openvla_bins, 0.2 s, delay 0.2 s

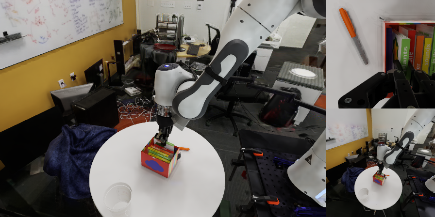R 5 147 755, -3 83 56, -48 48 -73, 12. Camera 668, 4 -82 -57

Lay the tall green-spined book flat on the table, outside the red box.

128 128 128 127 128 128 0
